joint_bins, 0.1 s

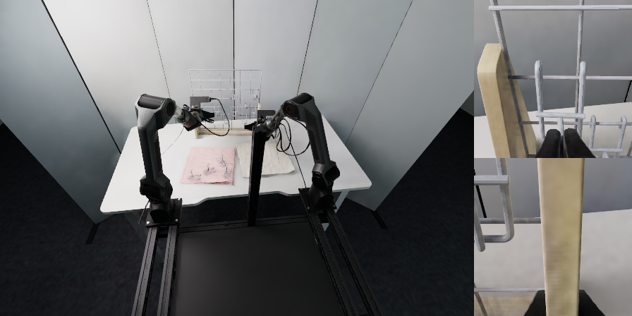R joints 34 124 -57 56 -47 -27, 474 -148 88, 91 -11 -41, -11 -99 1, 11. L joints -24 106 -52 -37 -32 25, 478 165 181, 93 -8 -37, -9 -100 0, 2. Camera -487 81 780, 71 -8 -70, -11 -99 0

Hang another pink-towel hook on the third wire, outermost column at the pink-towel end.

128 128 128 128 128 128 0 128 128 128 128 128 128 0
